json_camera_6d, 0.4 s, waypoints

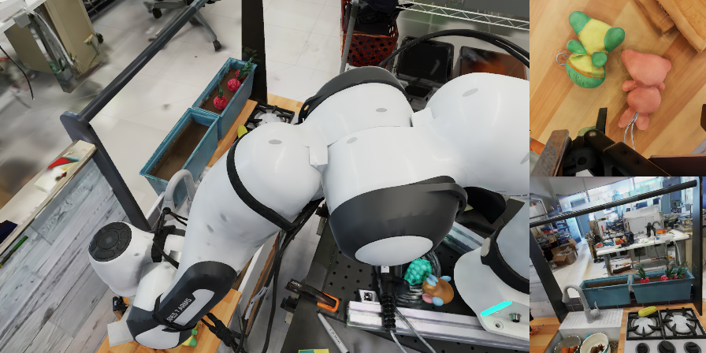R -242 308 843, -1 61 79, -96 20 -17, 85. Camera 1017, 0 -60 -80
{"arm": {"position": [-0.242, 0.308, 0.843], "rotation": [0.263, 0.768, -0.584, -0.965, 0.205, -0.166], "gripper": 0.085}}

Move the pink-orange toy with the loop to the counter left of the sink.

{"arm": {"position": [-0.219, 0.269, 0.781], "rotation": [0.265, 0.766, -0.586, -0.964, 0.212, -0.159], "gripper": 0.089}}
